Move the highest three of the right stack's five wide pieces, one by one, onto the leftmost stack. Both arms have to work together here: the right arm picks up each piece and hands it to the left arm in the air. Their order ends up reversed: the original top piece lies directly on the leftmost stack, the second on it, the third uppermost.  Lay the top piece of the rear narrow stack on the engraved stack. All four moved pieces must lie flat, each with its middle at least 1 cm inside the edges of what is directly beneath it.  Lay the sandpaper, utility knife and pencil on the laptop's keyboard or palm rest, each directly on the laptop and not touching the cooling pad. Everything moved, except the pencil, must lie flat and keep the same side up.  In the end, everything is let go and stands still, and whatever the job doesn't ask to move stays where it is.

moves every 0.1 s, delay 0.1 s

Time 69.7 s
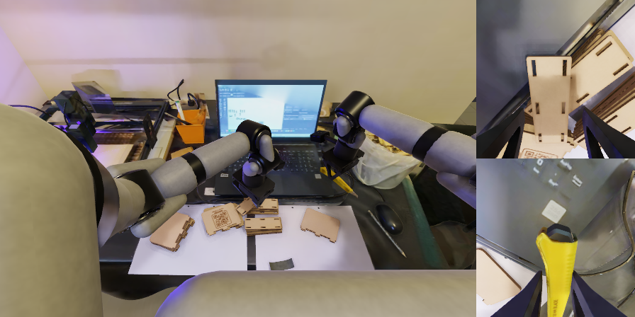C546 R574641364499600499583501556025e594560296 L512647348501600500568500426051e462574299

L500503501e500490504
L501503502e500489504
L500499503
L500498502
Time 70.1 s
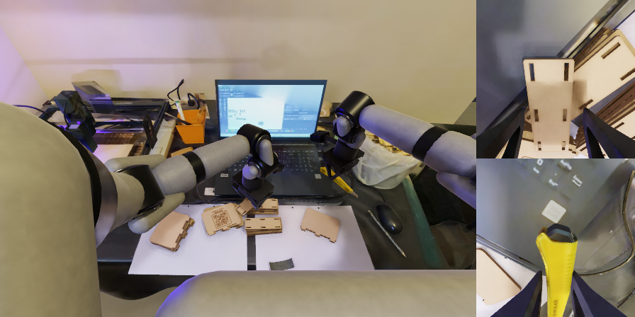C546 R574641364499600499583501556025e594560296 L512650348500600501567500426051e462572300

L501498501
L502498501
L502498501
L501498501
hold
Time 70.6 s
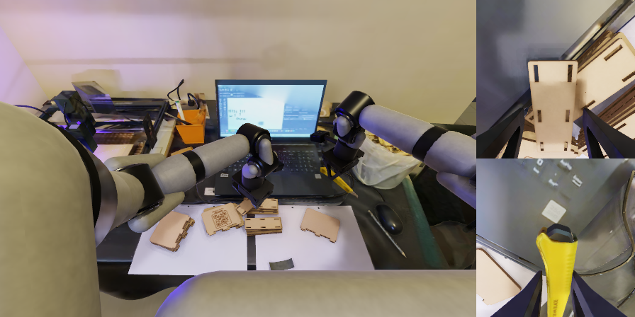C546 R574641364499600499583501556025e594560296 L512649349501600501568500426051e462571300

hold
hold
hold
L500499499500500500478
L500499499500500500478
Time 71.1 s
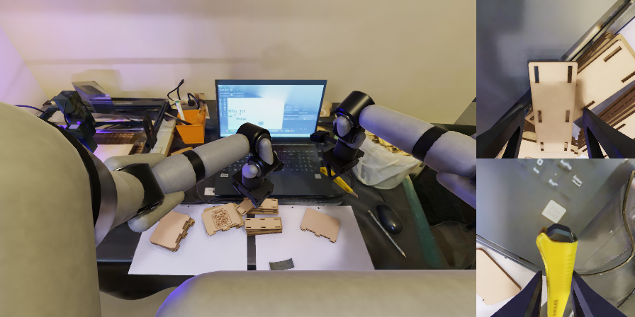C546 R574641364499600499583501556025e594560296 L512649349501600501568500426047e462571300

L500499499499500500488
hold
hold
hold
L500499500500500500507
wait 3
R497496501 L499496499
R494494502 L498493499500501500500
R481495507501499500490 L492488495500504500500
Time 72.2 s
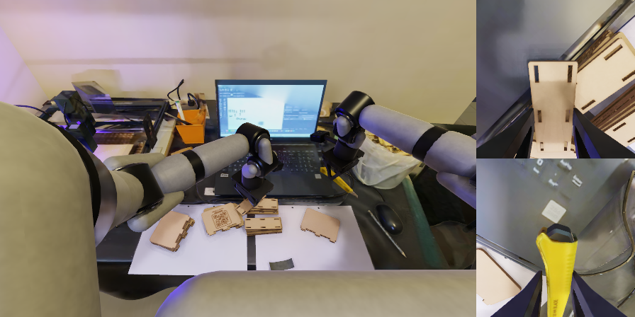C546 R574641364499600499583501556025e593560296 L512649348501600501568500426033e461570300

R468495513 L485485492500507500500
R472495512502499501490 L487489494500505500500e484478502
R472496512 L484492495500505501500e485475502
R473500513502501500490e476495513 L482492496501507500500
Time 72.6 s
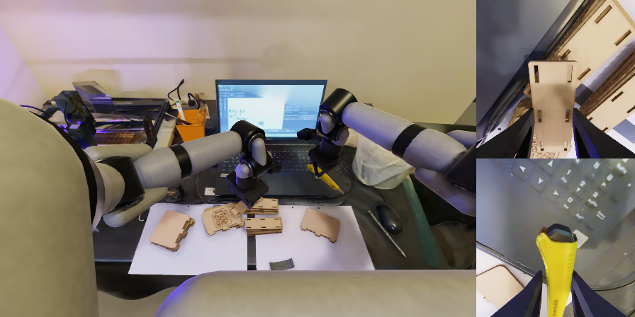C546 R564640368500600500582500557025e585562300 L507646344501600499561499421033e454564300

R464503513e470495515 L479491494501508500500
R458500516502499502490 L479495494501508500500
R458500516502499502490 L479498493501508500500
R460500516502499501490 L479498493501509500500
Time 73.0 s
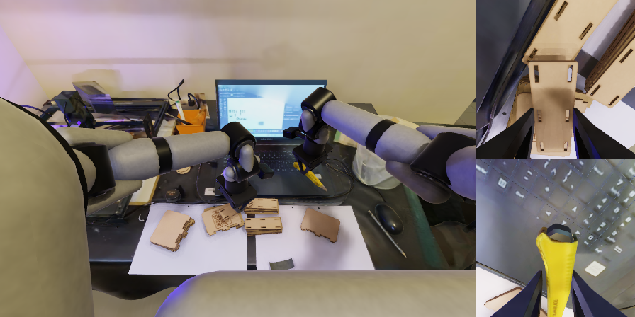C546 R553643372500600501583500556025e576561304 L500645341501600498552498415033e448557299

R462500516503499500490 L482500494501508500500e488477496
R461499516503499501490 L484501495501507500500e491481497
R463499514e453478510 L487500496501506500500
R473497509e462478508 L491499499501504500500
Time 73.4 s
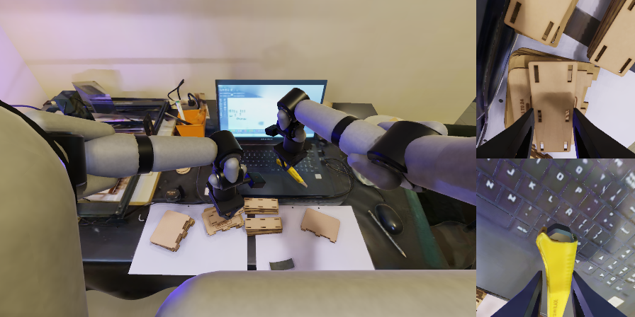C546 R540646378501600504583497555025e559559308 L492647337500600498542498409033e443550297

R474496508 L497500500501503499500
R478498509 L499501500
R476503502 L499501499
R476506498499499503490 L500501499501502500500
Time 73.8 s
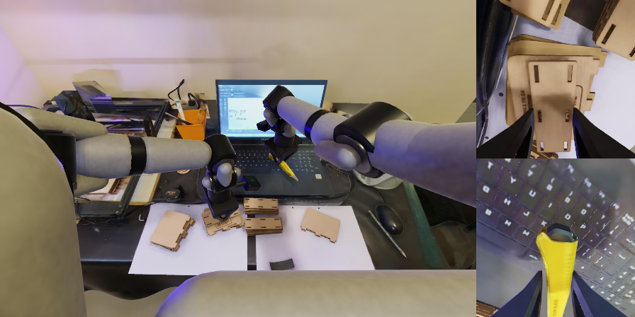C546 R534644383502600507583495556025e547555310 L490648336500600498540498409033e442549297

R482507496 L501501500
R489503498
R491503499 L502500501
R492506499 L502502501
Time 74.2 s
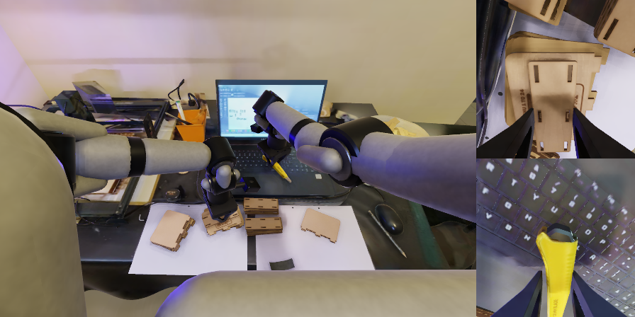C546 R531646382501600506583495556025e543560309 L490649336500600499539499408033e442549297

R491508498 L503504500
R490506497 L502504499
R491504498 L502503499
R493503500 L503502501
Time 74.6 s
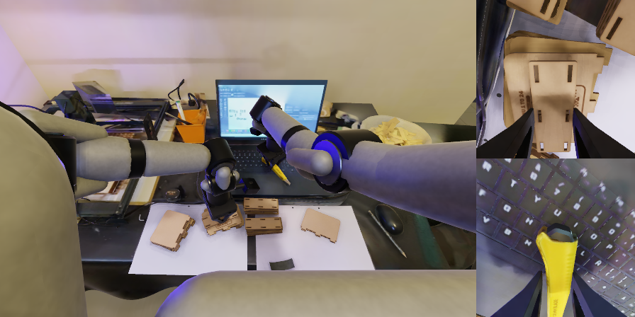C546 R530648382501600506583496556025e540562308 L489650336500600499539499408033e442550296

R494502499 L502501501
R495503499 L502502500
R496500500 L502500500
R497499501
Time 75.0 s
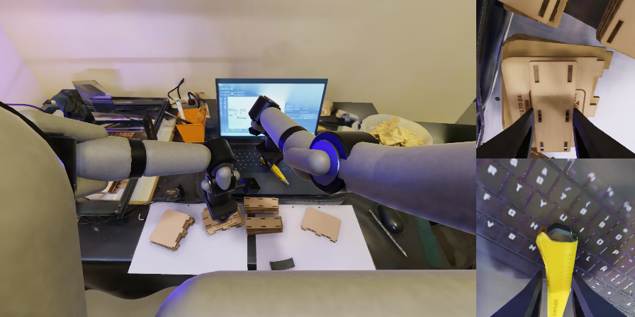C546 R525646385500600506582497557025e537560310 L487648338500600499540499408033e439548298

R498499501
hold
hold
hold
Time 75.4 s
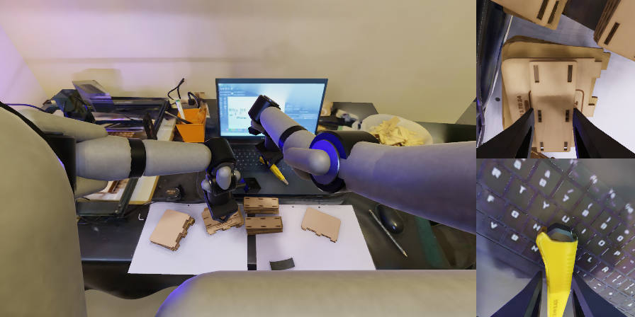C546 R525646385500600506582497557025e537560310 L487647338500600499539499408033e439548298

hold
hold
hold
hold
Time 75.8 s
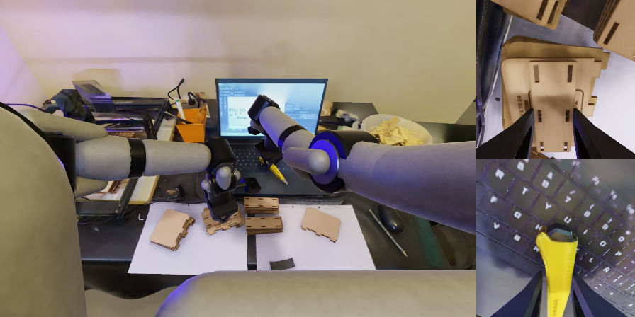C546 R525646385499600505582498557025e537560310 L487647338500600499539499408033e439548298

hold
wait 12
R500501500500500500516 L500502500500500500515
R500501500500500500516 L500502500500500500515
R500501500500500500512 L500502500500500500510
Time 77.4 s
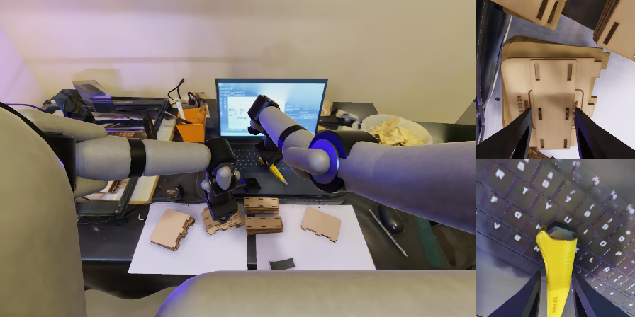C546 R525646385499600505582498557038e537560310 L487647338500600499539499408046e439548298

hold
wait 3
R500499500 L501499500
R500496500 L501496499
R504484500 L506487493500502500500
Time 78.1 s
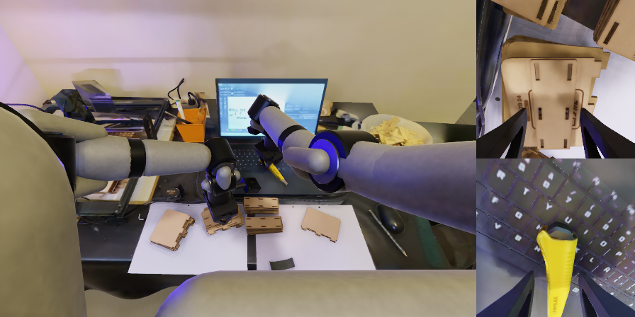C546 R523645384497600504582500557039e537555311 L487647338500600499539499408047e439547298

R511474501 L511480487500504499500
R520459507503503497500 L517478481501506499500
R520454510504503498500 L518480474501508500500
R513470504502502499500 L513488479500506500500
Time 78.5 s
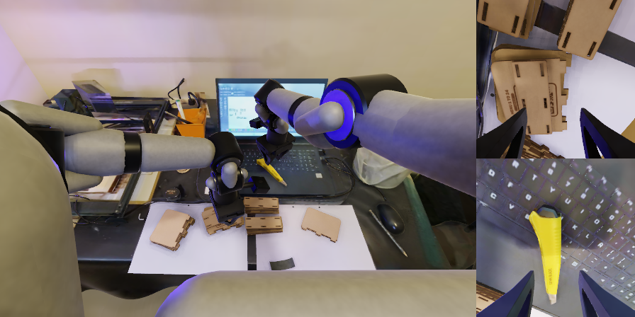C546 R526636383498600504583499556039e538541314 L493639333501600500533500406047e438544298

R510486503 L506494490
R508495501 L500497496
R507496499 L503497495500501500500
R507495502 L504498495
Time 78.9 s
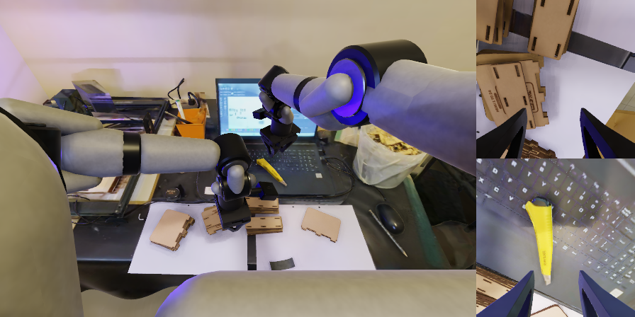C546 R528630383499600504583498556039e537532314 L496636328501600500529500404047e437544297

R505495504 L502499497
R504499502
R504501501 Le502497501
R503501501 Le502497501
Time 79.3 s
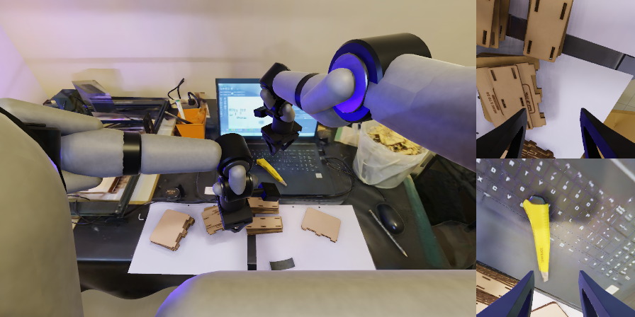C546 R529628383499600505583498556039e537531314 L496635327501600500529499404047e437543297

R504501501
R503501501 L500502501
R502500501 L500502501
hold
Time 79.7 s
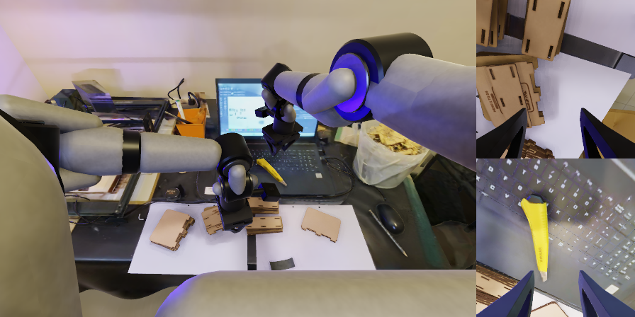C546 R529628383499600505583498555039e538531314 L496635327501600500528500404047e437543298

hold
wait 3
R501501501e501501500
R503501504502502500500e502502501
R508500508503504500500e504504501
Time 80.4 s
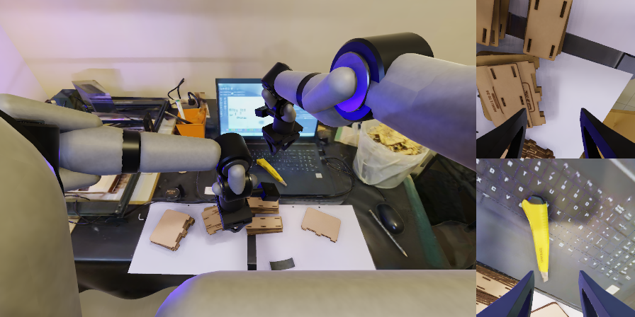C546 R529628384499600505584498555039e538531314 L496635327501600500529500404047e437542298

R511499512504505501500e506506501
R514497516505506501500e508508502
R517499517505508500500e510511502
R519499518506509500500e512513502
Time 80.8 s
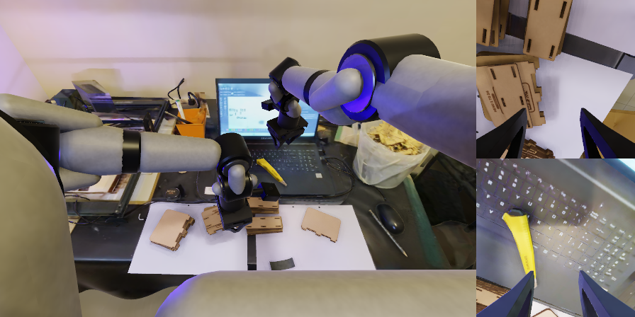C546 R533626390498599513588495548039e541532315 L496635327501600500529500404047e438542298

R520499517506509501500e513513502
R520498517506509502500e515514502
R522497518507509501500e517516501
R522497515506510501500e519517501
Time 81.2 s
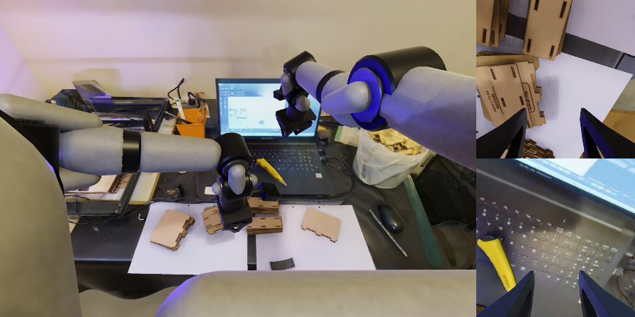C546 R540623399498597523593493536039e546536315 L496635327501600500529500404047e438542298

R522498512505509501500e520518500
R520499510505508501500e519517499
R515500507504507501500e518517499
R513501504503506501500e518518498
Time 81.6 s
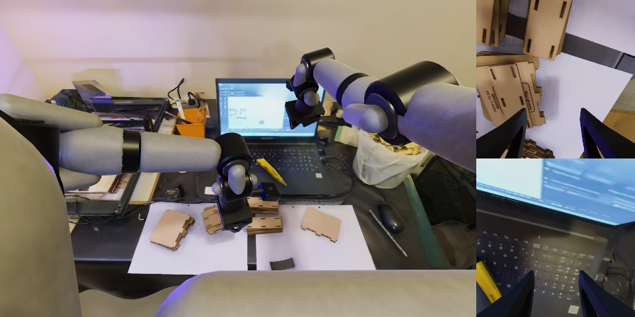C546 R547619405500595532597493523039e553541315 L496635327501600500529500404047e438542298

R509503499501505502500e519518497
R506505495500503502500e519518496
R504507491499502501500e519517495
R501509487e519516494
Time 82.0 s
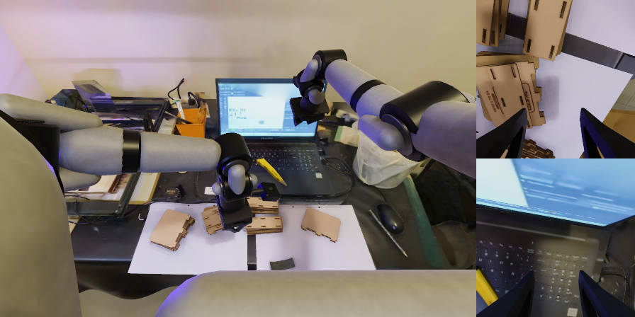C546 R549618406499594535598495517039e561547314 L496635327501600500529500404047e438542298

R499510484497500501500e518516494
R498512482496500502500e517515493
R497513479495499501500e516514493
R495514477495498501500e516514493
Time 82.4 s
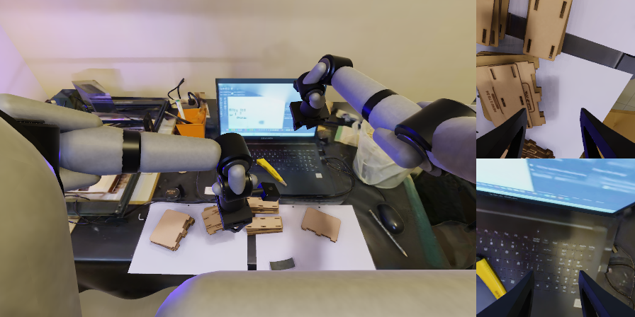C546 R548619401497594533599498516039e567551312 L496636327501600500529500404047e438542298

R493511475494497502500e516513492 L501498499
R493508475494498501500e518508494 L501496499e498502500
R492505477495497501500e520505497 L501497500e497506499
R498497485498499500500e521518495 L500502499e496511499
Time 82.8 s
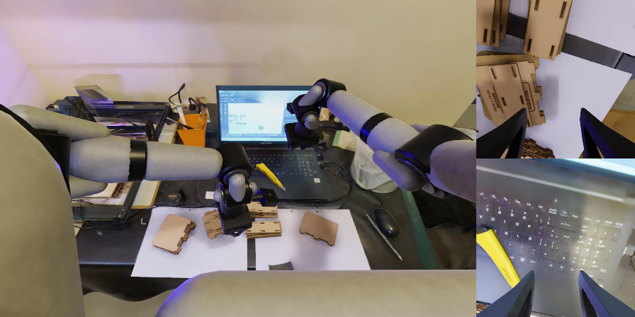C546 R540636388492597521597503522039e566559309 L493643327501600500529500404047e435548298

R501496490500500499500e520528494 L499505500e496513500
R500498491500501499500e517539493 L500504501e496513500
R503493499e518558491 L500503500e495513499
R504492504e520567490 Le494513499
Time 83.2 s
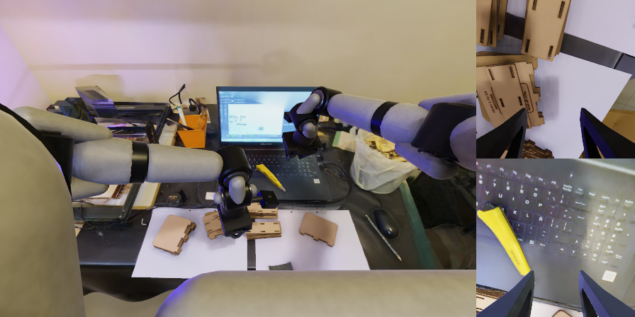C546 R539637384492598520597504523039e567551310 L493645327501600500529499404047e436549298

R502499500e519573490 Le494513498
Re518574490 Le493513498
Re518575490 Le493513498
Re518575490 Le493513498
Re518574490 Le493513498
Re518574490 Le493513498
Re518574490 Le493513498
Re518574490 Le493513498
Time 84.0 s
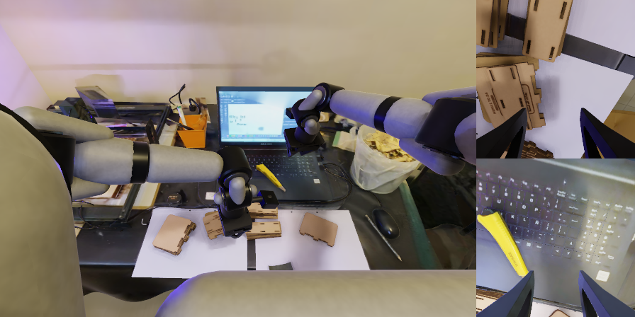C546 R540635385492597521597503522039e568549310 L493646327501600500528500404047e436549298

Re518574490 Le493513498
R504501496499499500500 L501499499
R508502492 L503499498
R517504483498499500500 L507501495499501500500
R522506476497499499500e522487491 L511502492
R523503481e517485493 L509503491499502501500
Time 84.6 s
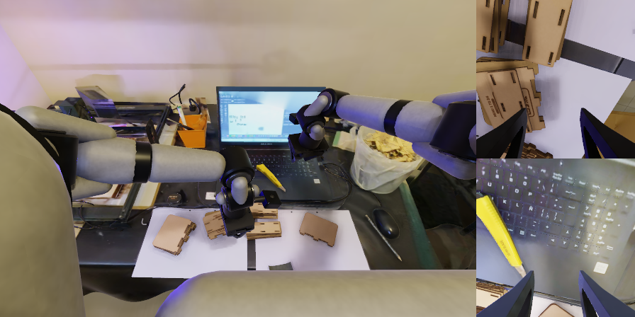C546 R544639379493598518597503524039e573548308 L495646327502600501528500404047e437550299

R522496487500500500500 L509503490
R520496484499499501500 L511503491
R523502479 L512504489499501500500
R526505477498499499500e515483490 L513503489
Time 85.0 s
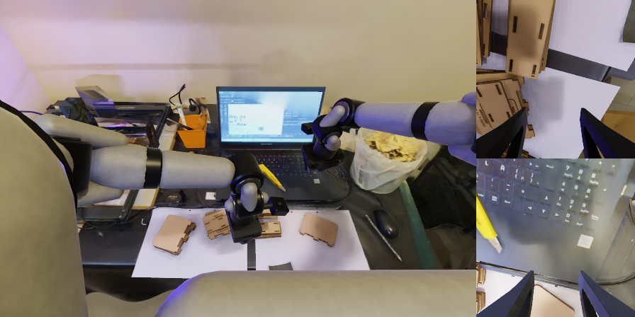C546 R553640371494599516597502525039e581544304 L499647323501600500526500403047e439553300

R524504476497499500500e511480491 L512501491500502500500
R522499481498499500500 L513502490
R522496484500499500500 L513501490
R523501478499499500500 L513502488499501500500
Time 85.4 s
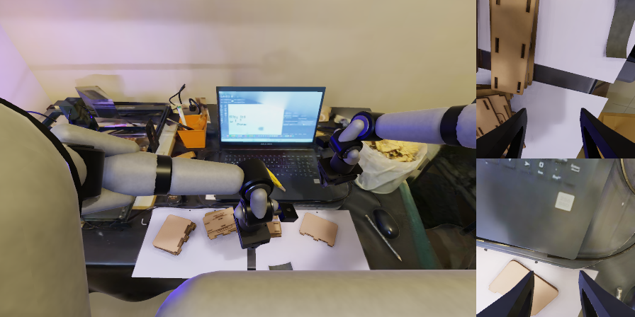C546 R564643360495599512597502526039e588539299 L504649319501600501524500403047e442557300

R524504477498499500500 L514501490499502500500
R525504478498499499500e508486491 L514501491
R524504477498498499500e506485492 L513501491
R521501481498499500500 L512502491499501500500
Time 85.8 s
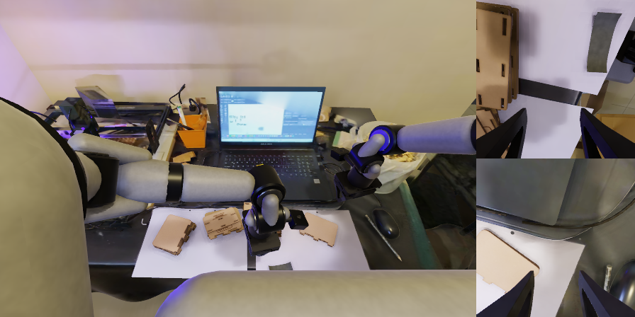C546 R574647349497600507596501528039e592536295 L509649317501600501522500402047e445561300

R521499483499499500500 L512502490
R523501480499498499500 L512502491500502501500
R524504477498498499500 L512503490
R524504478498498499500 L512503490
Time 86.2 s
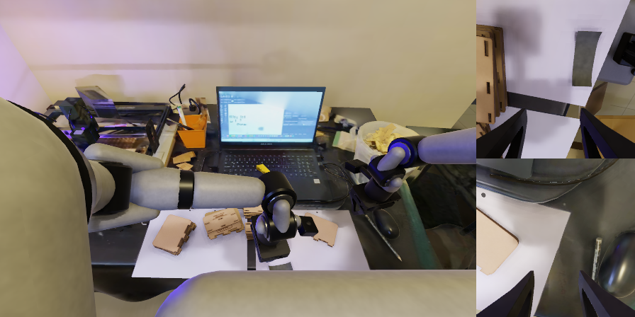C546 R583649340498600504596501529039e596533291 L514651313501600501520500402047e448565300

R523504478 L512504490499501500500
R522504477498499500500 L512504491
R520504480498499500500 L510503492499502500500
R515504485498498500500 L508503492
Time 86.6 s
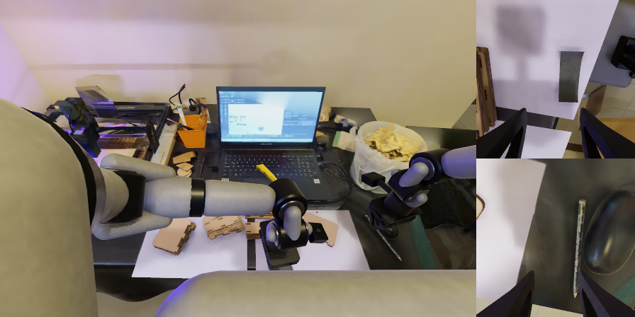C546 R593652331499600502595501530039e600532287 L519652311502600501519500402047e452569300

R511503488 L506502495
R508503489 L504503494
R508503490499499500500 L503502496
R505503492 L502501497
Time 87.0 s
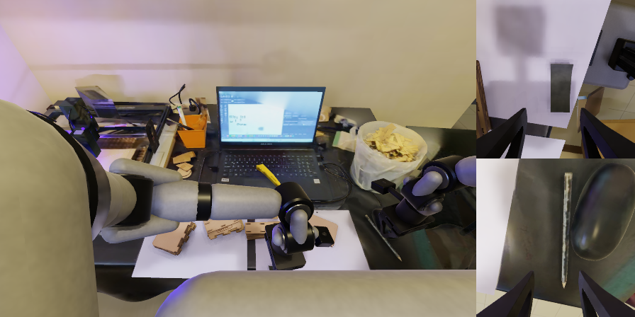C546 R598653327499600501595500531039e601531285 L522653309502600500518500402047e454571300

R503502494 L502500497500501501500
R503502494 L501500497
R505502493499499500500e498498501 L501501496
R503502493e498498502 L501501497
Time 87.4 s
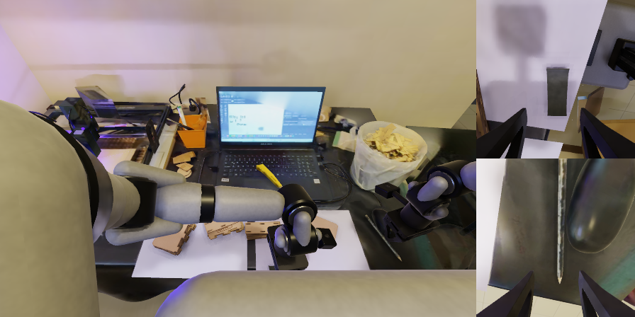C546 R601655322500600499595500532039e602531284 L523654307501600499517499402047e455573299

R502500497 L503500497
R497496507 L502498501
R498496506 Le502496502
R498497505 L501498500e502493503
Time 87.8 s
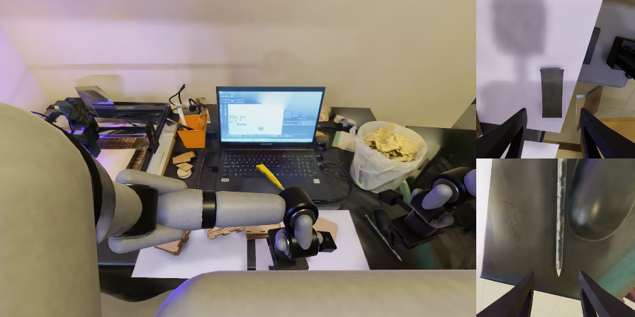C546 R602656320500600498595501532039e602531283 L523655307501600499518499402047e455575298

R498497505 L501498500e501494503
R498497504 L502497500
R497497505 Le501494503
R498497504 Le501493503
R498497503 Le501493504
